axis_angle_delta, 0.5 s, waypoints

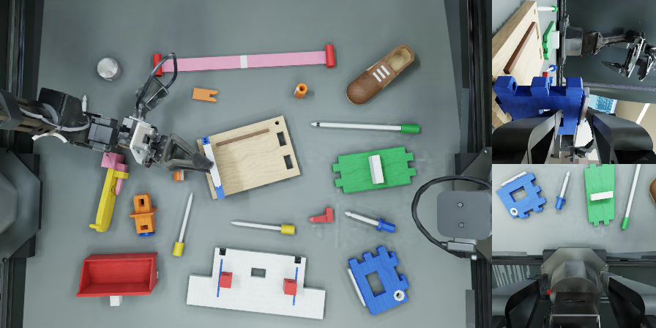R -1 -330 208, -1 -11 -99, 100 0 -1, 63. L 65 63 86, -25 -97 -1, 8 -3 100, 23. Camera 24 -4 714, 7 0 -100, 0 -100 -1

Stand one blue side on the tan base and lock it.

right position: 0.0 0.0 0.0; rotation: -0.78 -0.24 -0.57 0.1
left position: 0.9 0.3 -0.4; rotation: 1.00 0.07 -0.06 1.0; gripper: 0.0
